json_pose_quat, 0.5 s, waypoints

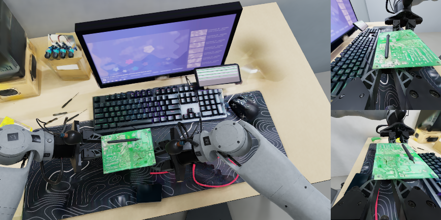R 290 -9 70, 8 85 -52, 100 -10 0, 24. L 360 97 68, 1 -84 -54, -100 -1 -1, 25. Camera 101 -23 806, 42 -8 -90, -19 -98 0
{"right": {"position": [0.290, -0.009, 0.070], "rotation": [0.328, -0.646, -0.586, -0.362], "gripper": 0.024}, "left": {"position": [0.360, 0.097, 0.068], "rotation": [0.333, 0.621, -0.621, 0.342], "gripper": 0.025}}

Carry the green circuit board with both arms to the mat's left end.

{"right": {"position": [0.285, 0.107, 0.067], "rotation": [0.297, -0.690, -0.530, -0.393], "gripper": 0.000}, "left": {"position": [0.374, 0.199, 0.065], "rotation": [0.361, 0.566, -0.672, 0.313], "gripper": 0.000}}
